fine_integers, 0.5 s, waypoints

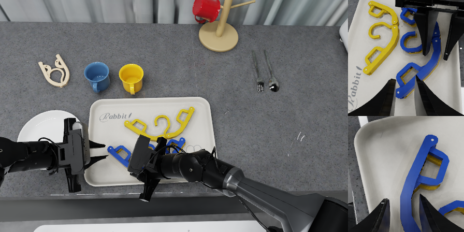R 213 35 41, 20 65 -74, 96 -29 0, 29. L 234 123 121, 30 -67 -68, -94 -10 -32, 21. Camera 12 -16 745, 45 -7 -89, -5 -100 6
21318,3526,4116,-20776,-15352,-8084,2920,23414,12279,12092,18458,-19032,10911,2136

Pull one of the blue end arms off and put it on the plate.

21609,4081,3229,-20837,-15348,-8037,2815,23392,12251,12074,18448,-19047,10916,2119
